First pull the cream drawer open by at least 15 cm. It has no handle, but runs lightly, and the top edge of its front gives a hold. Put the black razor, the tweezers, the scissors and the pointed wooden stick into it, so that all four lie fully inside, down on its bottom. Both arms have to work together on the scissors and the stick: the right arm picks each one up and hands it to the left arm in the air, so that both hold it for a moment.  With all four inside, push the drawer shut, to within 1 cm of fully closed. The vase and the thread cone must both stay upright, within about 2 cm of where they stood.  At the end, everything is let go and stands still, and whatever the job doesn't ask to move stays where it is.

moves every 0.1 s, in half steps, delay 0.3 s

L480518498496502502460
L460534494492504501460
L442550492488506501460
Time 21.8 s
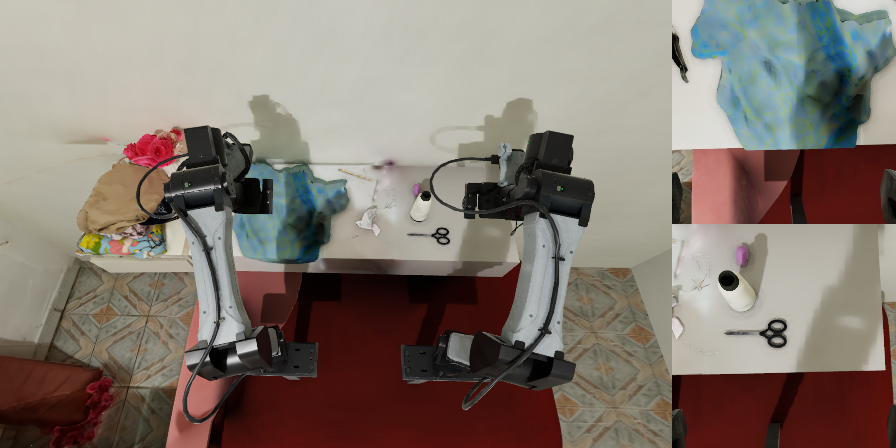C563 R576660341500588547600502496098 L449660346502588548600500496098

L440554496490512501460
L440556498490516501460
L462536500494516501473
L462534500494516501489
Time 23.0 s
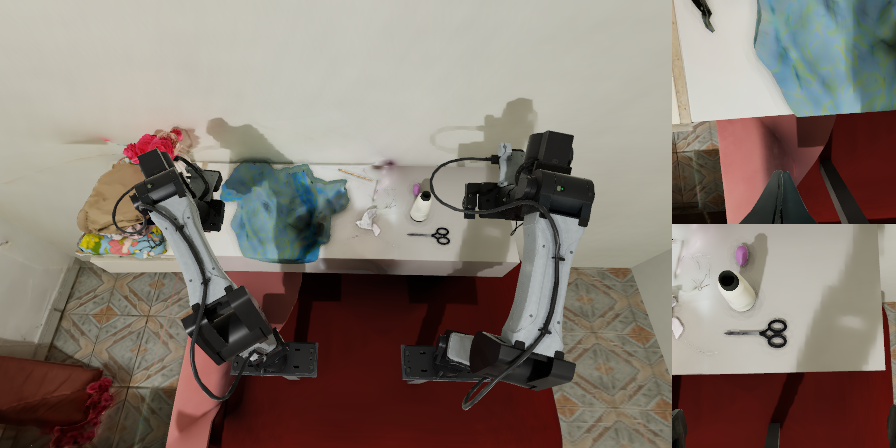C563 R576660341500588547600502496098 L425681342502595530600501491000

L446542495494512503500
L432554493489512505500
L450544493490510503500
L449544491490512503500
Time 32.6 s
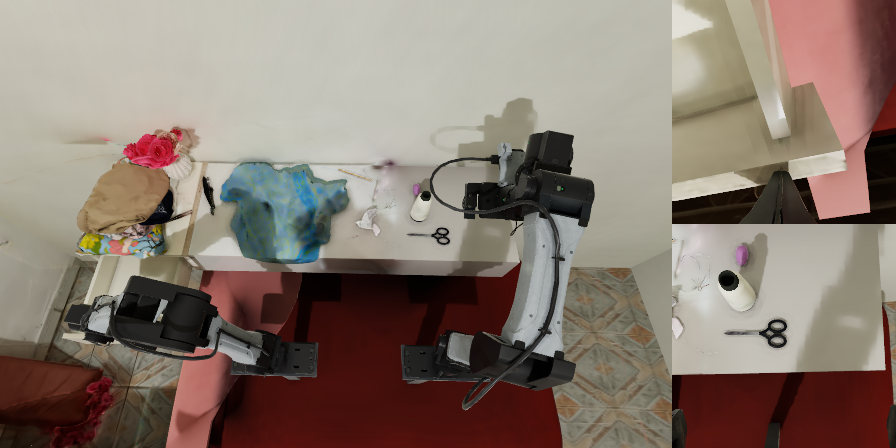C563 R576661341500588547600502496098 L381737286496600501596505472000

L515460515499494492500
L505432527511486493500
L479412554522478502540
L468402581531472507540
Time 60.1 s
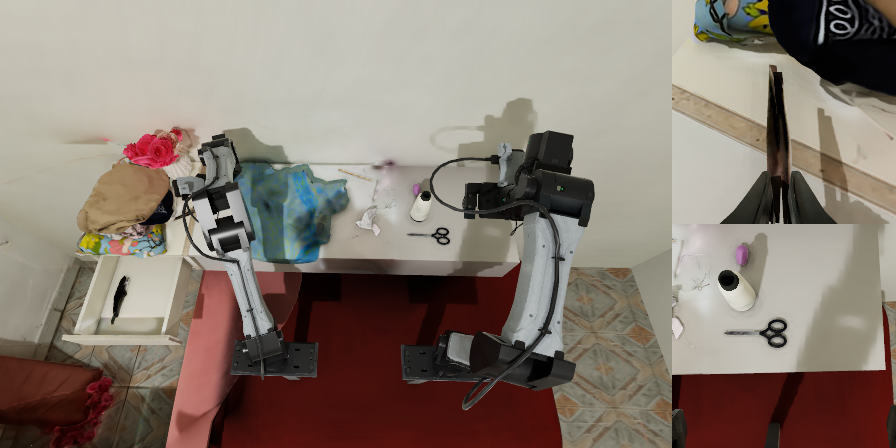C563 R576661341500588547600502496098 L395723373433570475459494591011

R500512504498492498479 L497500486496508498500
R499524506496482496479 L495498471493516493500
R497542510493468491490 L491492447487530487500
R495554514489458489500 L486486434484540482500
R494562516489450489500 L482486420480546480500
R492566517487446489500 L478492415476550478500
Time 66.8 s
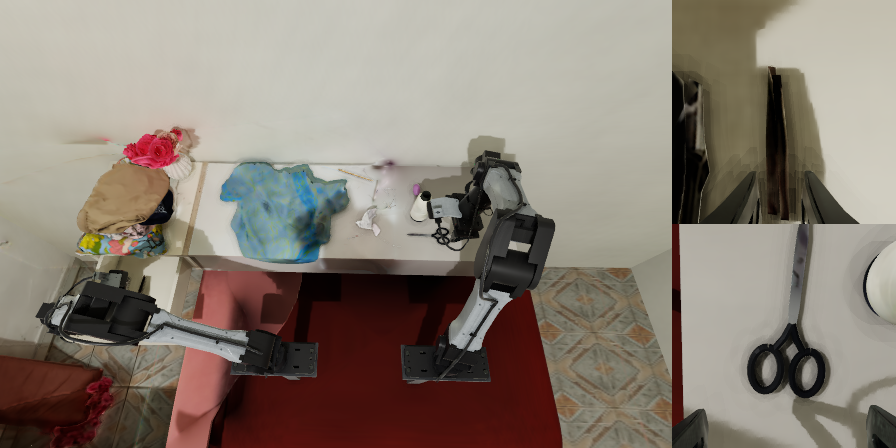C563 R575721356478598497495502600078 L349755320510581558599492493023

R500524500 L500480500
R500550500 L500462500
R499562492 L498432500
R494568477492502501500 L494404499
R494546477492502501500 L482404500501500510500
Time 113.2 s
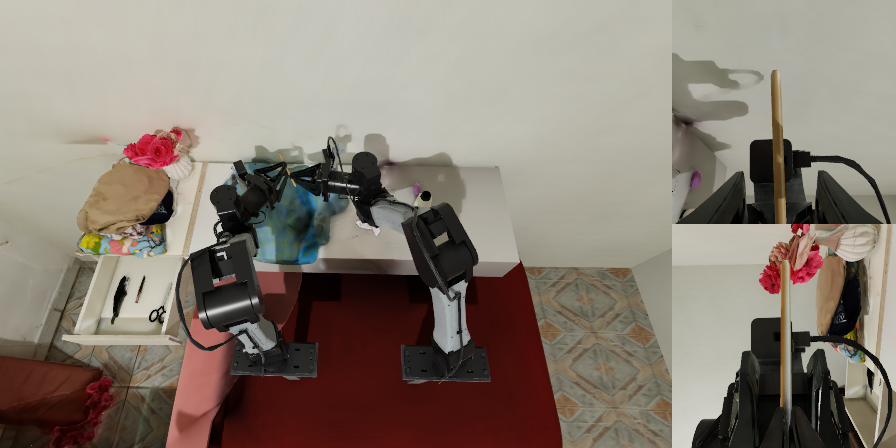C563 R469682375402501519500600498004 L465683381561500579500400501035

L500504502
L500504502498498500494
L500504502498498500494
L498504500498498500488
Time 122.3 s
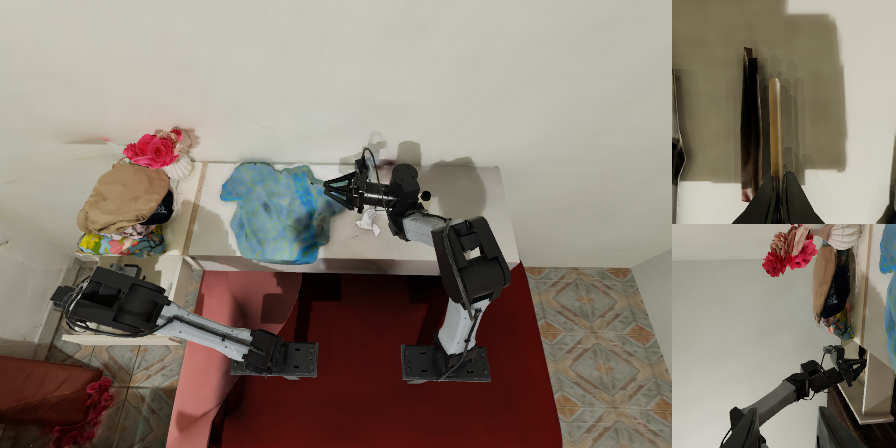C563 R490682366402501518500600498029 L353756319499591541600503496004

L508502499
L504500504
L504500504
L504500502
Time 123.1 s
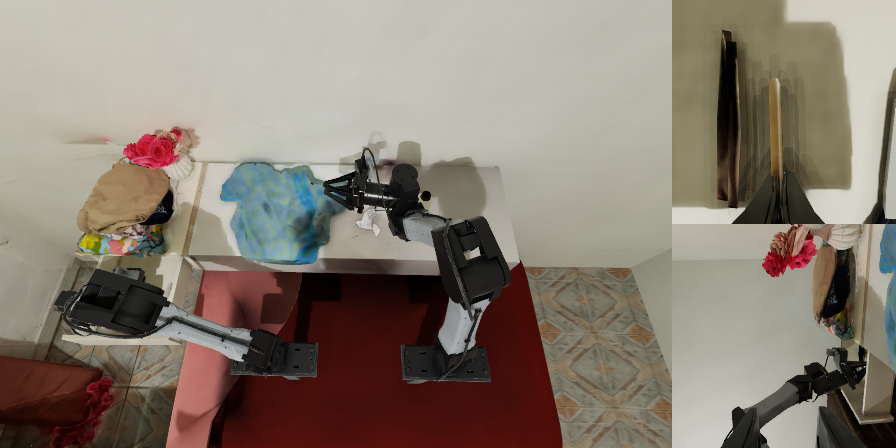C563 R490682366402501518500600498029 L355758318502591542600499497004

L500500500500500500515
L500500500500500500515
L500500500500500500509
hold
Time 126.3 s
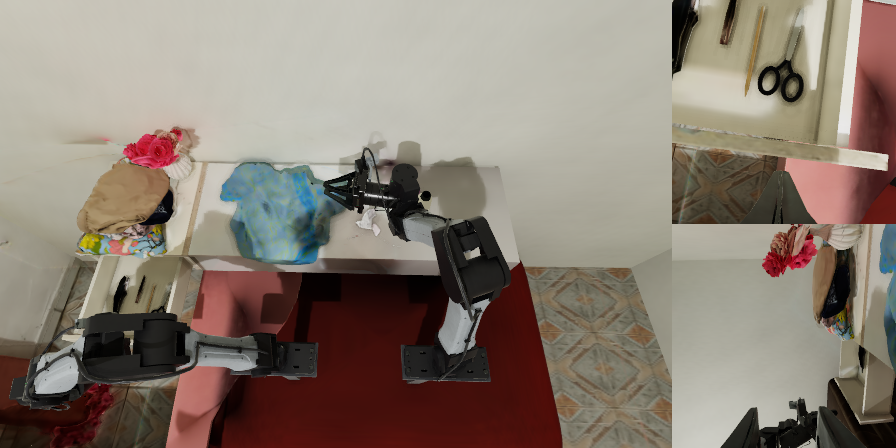C563 R490682366402501518500600498029 L369725283497583556599494514000

L497468490501500512500
L494468495501500512500
L496468500499500510500
L496468500499500510500
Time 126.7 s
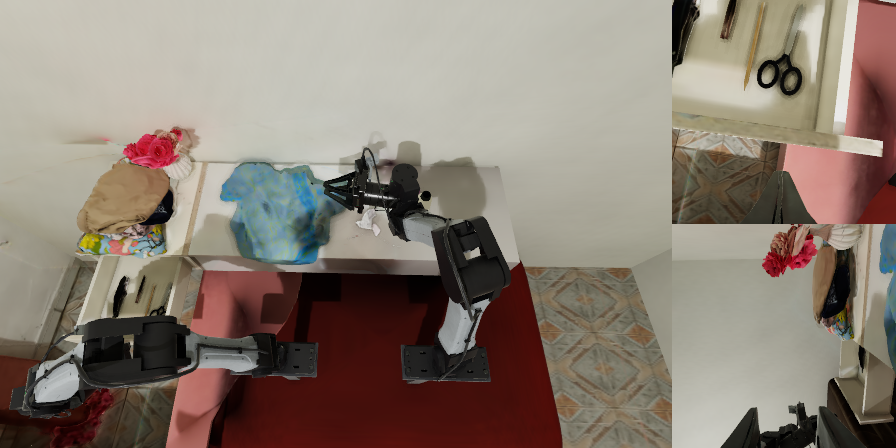C563 R490682366402501518500600498029 L370725280496582557599495515000

L494468499499500510500
L494470499499500510500
L494474499499500510500
L496486500
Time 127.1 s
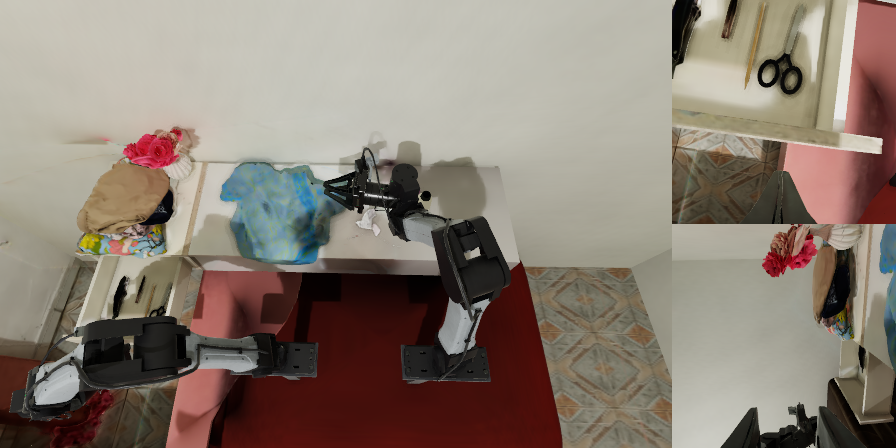C563 R490682366402501518500600498029 L370724280495582557599495515000

L498496500
hold
hold
L515522491
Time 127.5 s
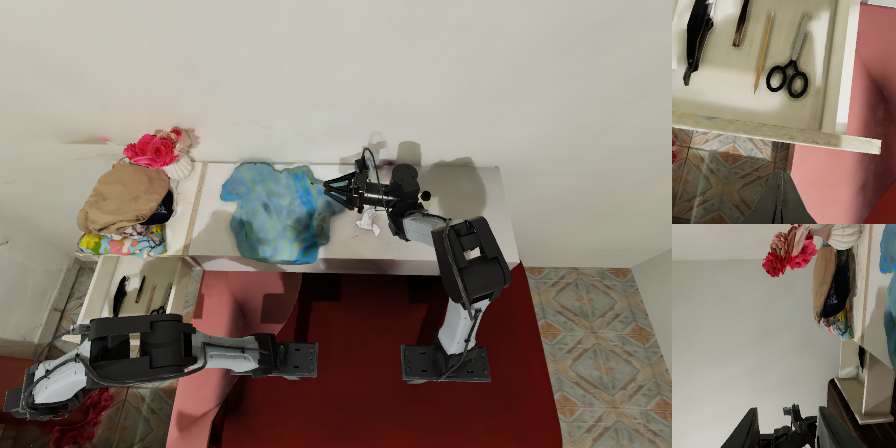C563 R490682366402501518500600498029 L369721280492582557599499515000

L530542483
L540560480
L540564480
L533556487
L528560497
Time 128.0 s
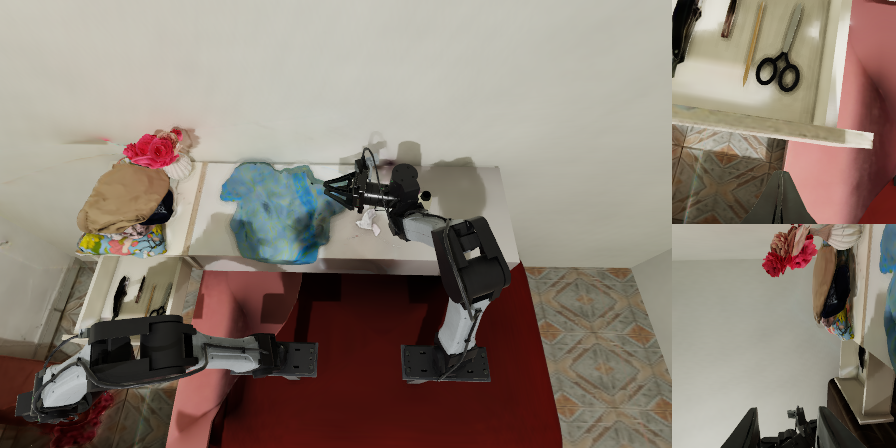C563 R490682366402501518500600498029 L373726278492582557599498516000

L523572508
L521560510
L521548530501502492500
L517542552501502492500
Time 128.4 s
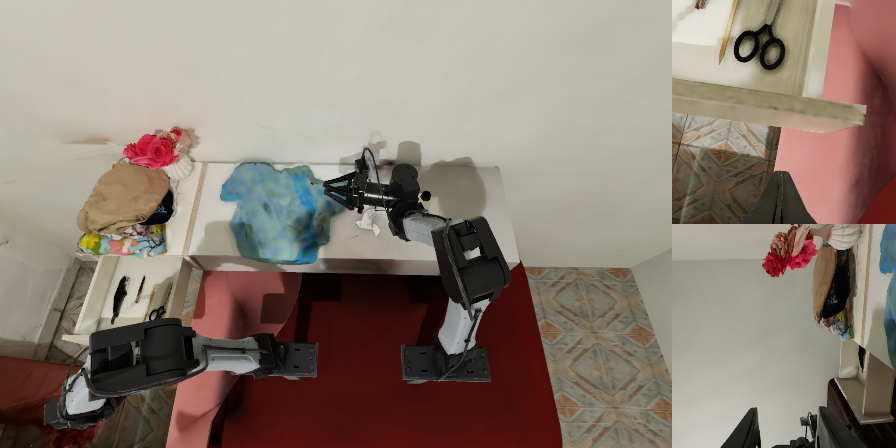C563 R490682366402501518500600498029 L378736276489582557599502515000

L517534572501502490500
L518522584501500488500
L512512588501496490500
L509504595503494492500
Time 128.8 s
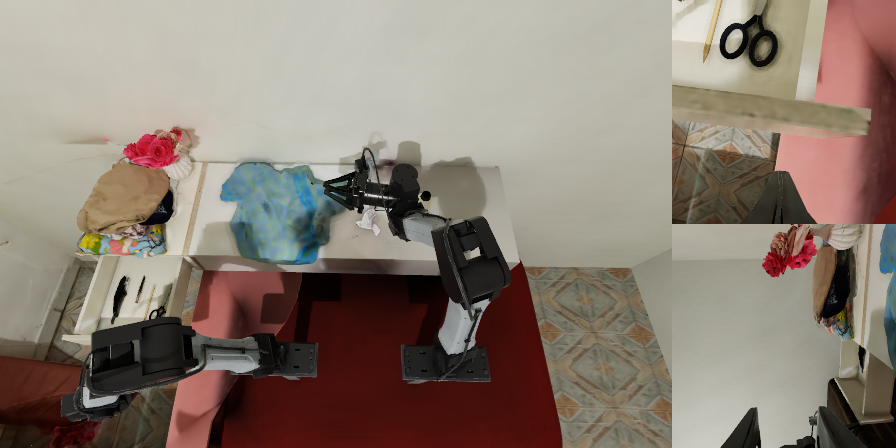C563 R490682366402501518500600498029 L380741280489582557599504514000

L508500587503494492500
L508498585503492490500
L506498587501492490500
L504498581501492492500
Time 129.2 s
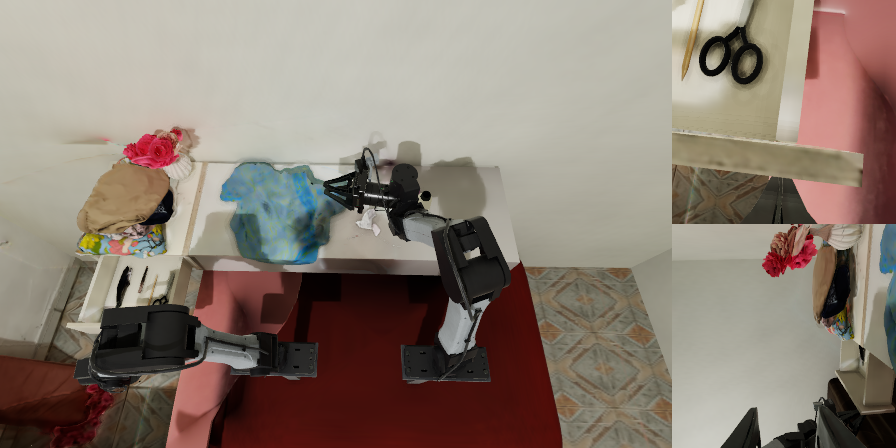C563 R490682366402501518500600498029 L382743293491582556599503511000

L506498585501492492500
L506498585501492494500
L504500579501492494500
L506500583501492494500
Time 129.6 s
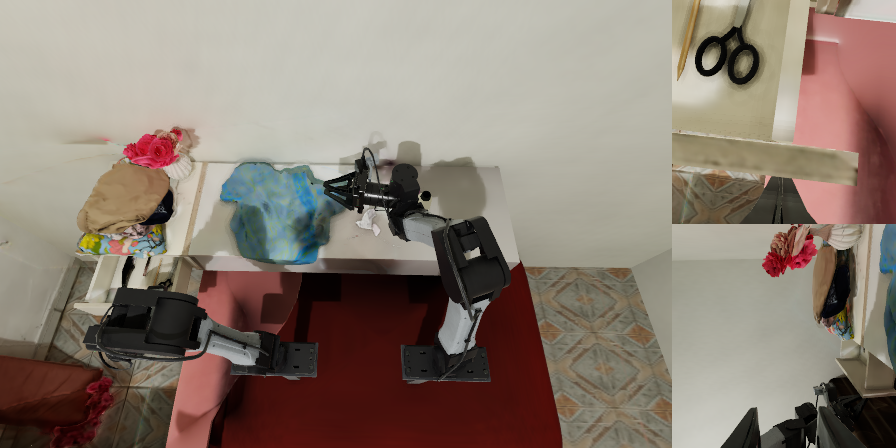C563 R490682366402501518500600498029 L382743308492582557599502512000

L506500585499492494500
L504502579499494494500
L504502585499494494500
L495502588500492496500
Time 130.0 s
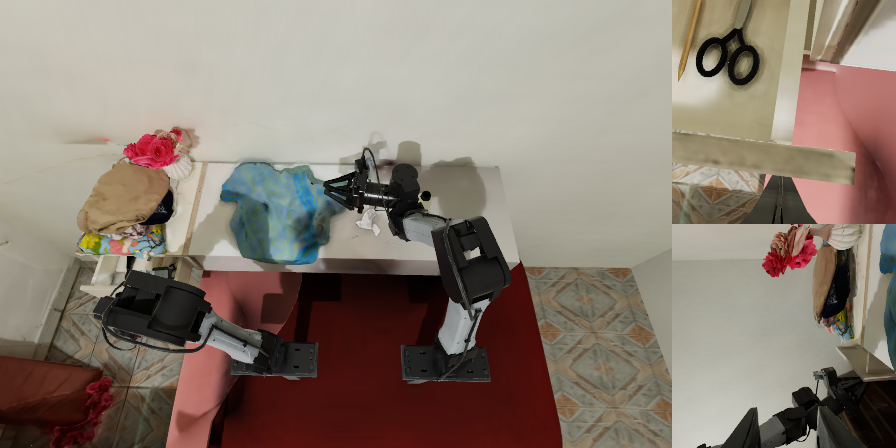C563 R490682366402501518500600498029 L383743319492582557599502512000

L489502573500492498500
L487504567500494496500
L484506559498494496500
L482508561498494498500
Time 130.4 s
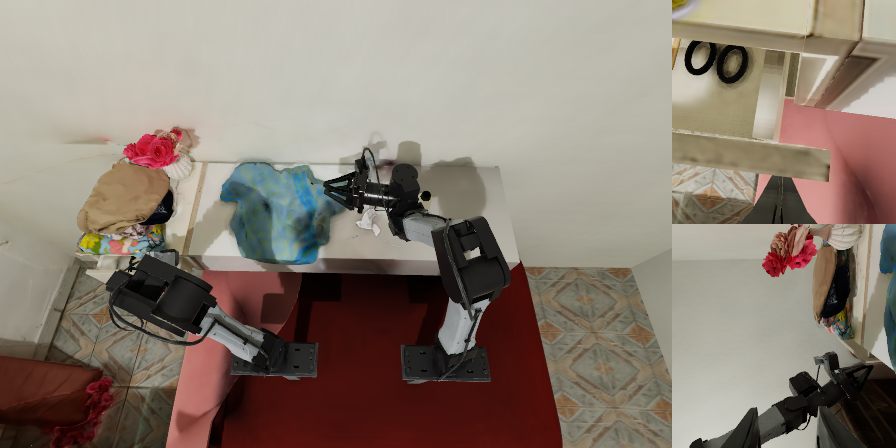C563 R490682366402501518500600498029 L385743330493582557599501512000

L484506561
L484506559
L486504563
L488498563
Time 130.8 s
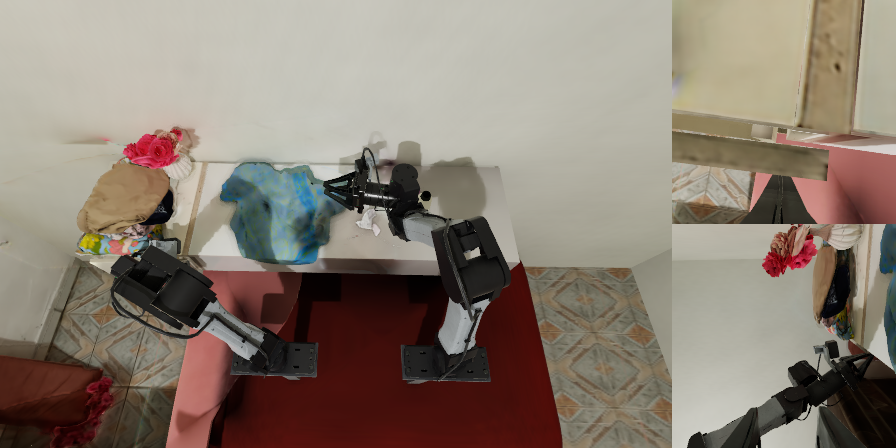C563 R490682366402501518500600498029 L386743338494582556599498513000

L490492561508504503500
L492484539512506501500
L492480515514508501500
L495468489514508501540
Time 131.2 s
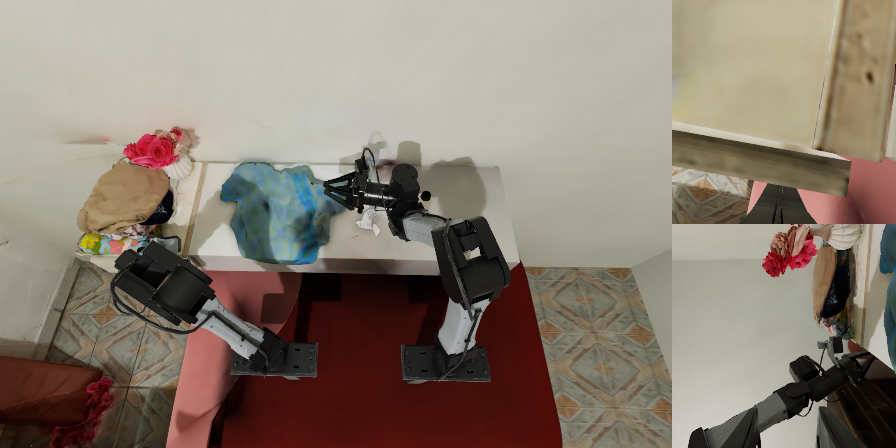C563 R490682366402501518500600498029 L385745338491586551598499518000

L499456466512508501540
L501452452510506503540
L503428450506506505539
L509410449504506504528
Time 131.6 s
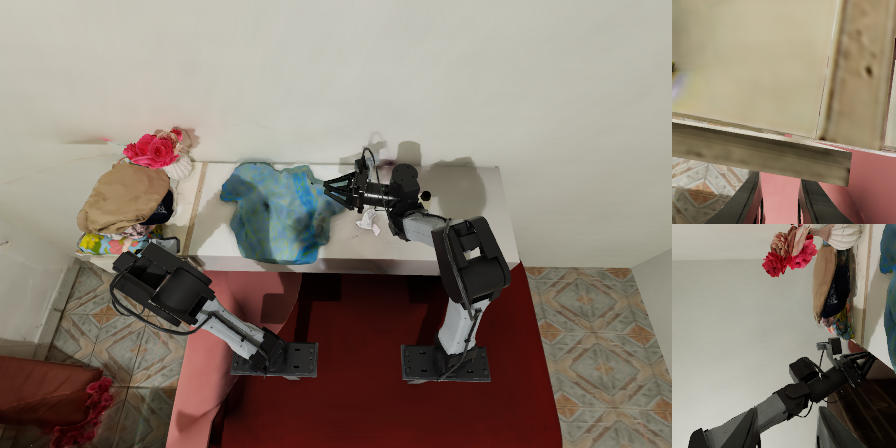C563 R490682366402501518500600498029 L385744336493584553599498517029

L504398458503506508509
L493402465505506513500
L483436484503506512500
L474460501503504512500
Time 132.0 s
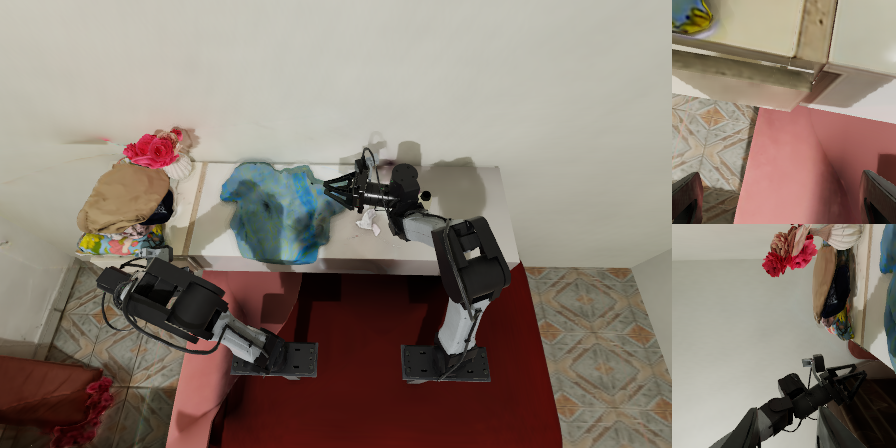C563 R490682366402501518500600498029 L388730325495583555598494517078

L477478510503504508500
L479482508501502506500
L479482508501500506500
L477484508501500508500
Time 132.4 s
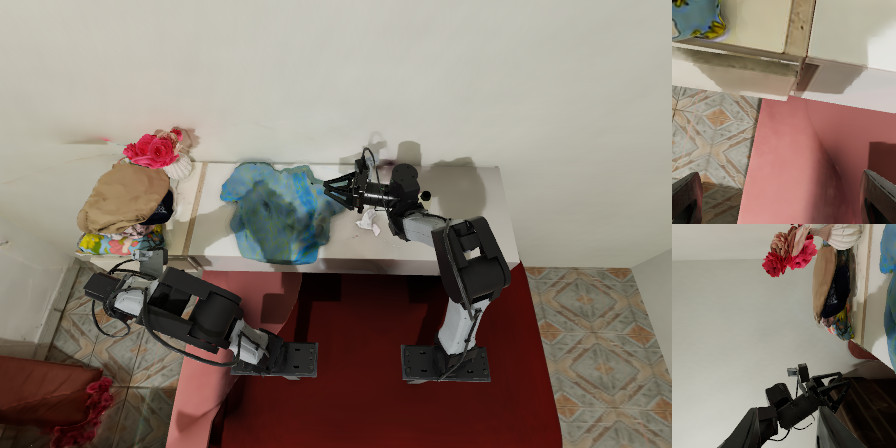C563 R490682366402501518500600498029 L389724322495583556599496515078

L483490506
L490494503
L492498503
L494500501
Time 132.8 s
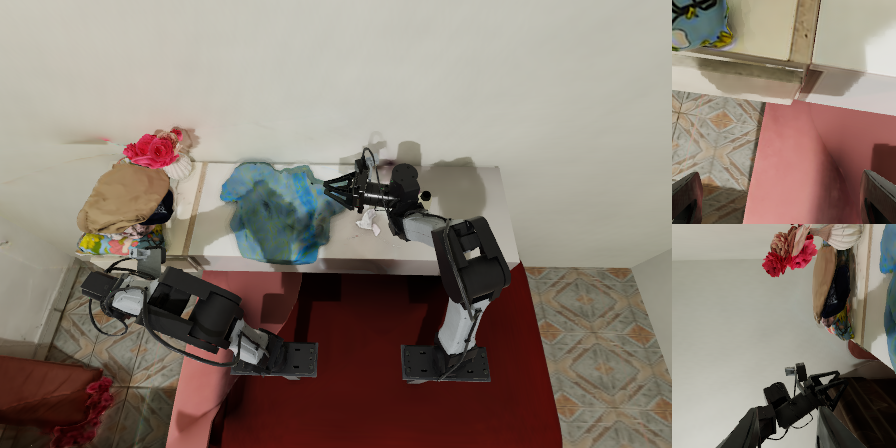C563 R490682366402501518500600498029 L387722322494582556599498514078

hold
hold
hold
hold
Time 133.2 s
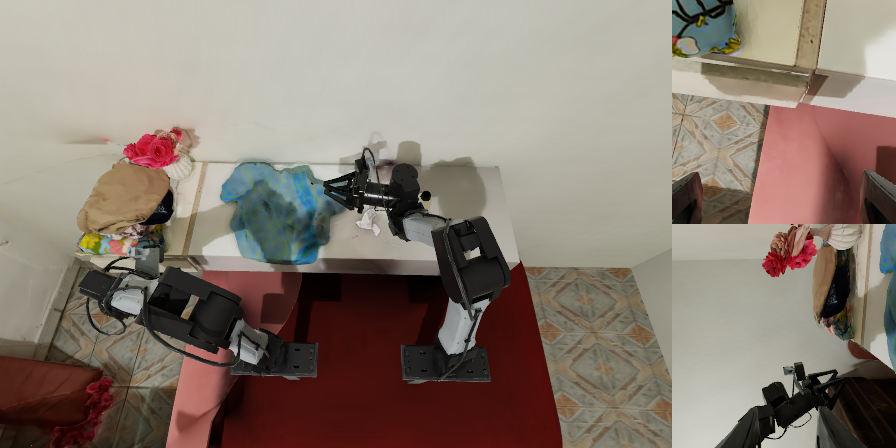C563 R490682366402501518500600498029 L387722323493582557599499514078

hold
hold
hold
hold
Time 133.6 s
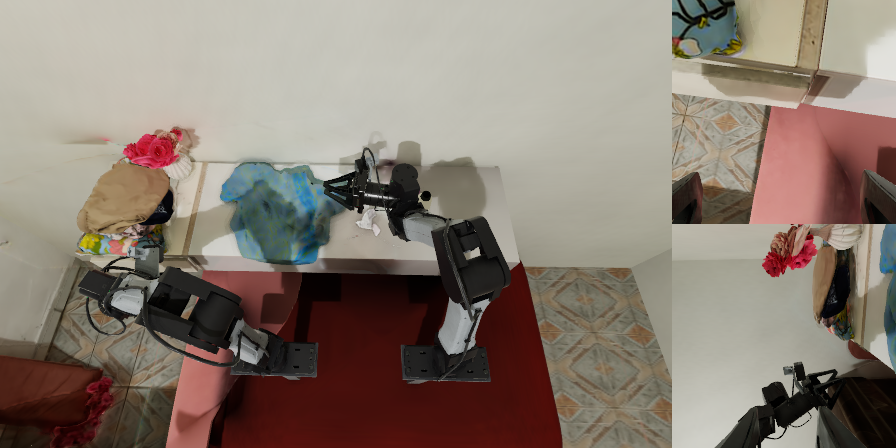C563 R490682366402501518500600498029 L386722323492582557599499514078

hold
hold
hold
hold
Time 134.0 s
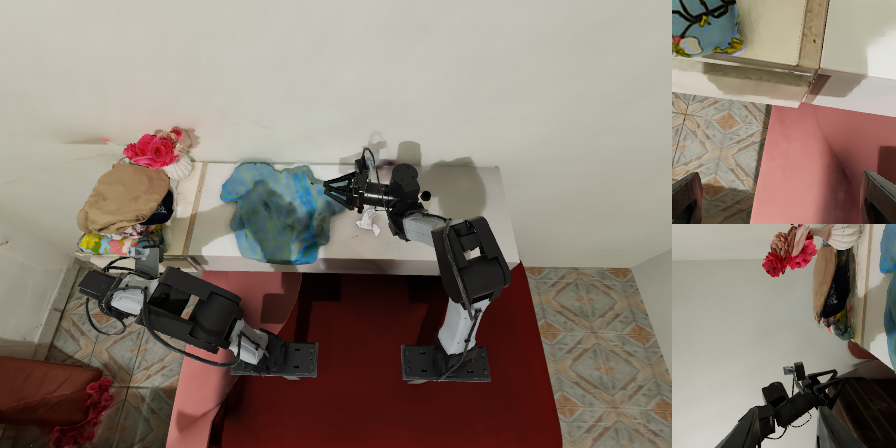C563 R490682366402501518500600498029 L386722323492582556599500515078

hold
hold
hold
hold
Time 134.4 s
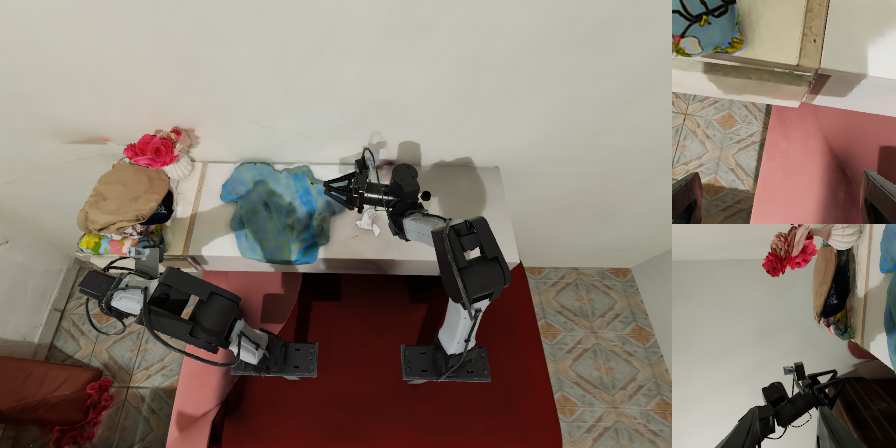C563 R490682366402501518500600498029 L386722323492582556599500515078

done
